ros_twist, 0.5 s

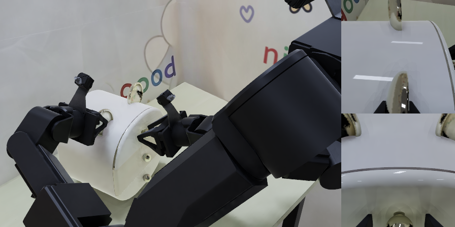R 410 55 192, 91 22 -35, 24 -97 1, 42. L 468 142 241, 17 -85 -50, -98 -20 0, 17. Camera -187 604 814, 56 -59 -57, -73 -69 0

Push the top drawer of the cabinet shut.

right_twist: {linear: {x: 0.003, y: 0.003, z: 0.000}, angular: {x: 0.00, y: 0.00, z: 0.00}}
right_gripper: {position: 0.043}
left_twist: {linear: {x: 0.002, y: 0.001, z: -0.001}, angular: {x: 0.00, y: 0.01, z: 0.01}}
left_gripper: {position: 0.030}
